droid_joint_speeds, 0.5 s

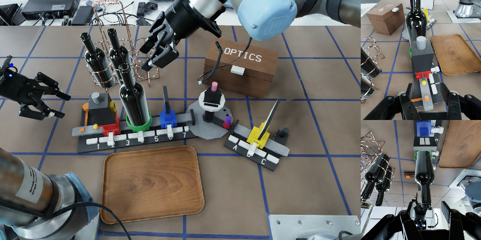R joints 108 -84 100 -115 -47 102, 427 100 323, -10 69 -72, -99 -16 -2, 60. L joints -47 -89 -122 -93 58 144, 393 362 166, 1 -71 -71, -100 -1 -1, 60. Camera 4 6 702, 54 1 -84, 1 -100 -1

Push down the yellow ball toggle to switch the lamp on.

done
